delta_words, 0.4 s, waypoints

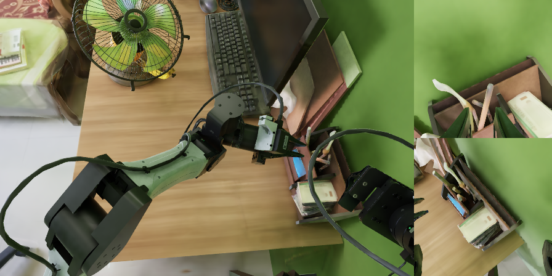R 283 379 85, 25 78 57, 85 10 -51, 98. L 212 493 211, 97 4 -22, -22 29 -93, 21. Camera 675, 3 90 43, 100 -3 0

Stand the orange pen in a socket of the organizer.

R right 0 tipaway 0 open 1 L left 1 up 14 near 3 tipaway 1 cw 1 tipright 1 open 1
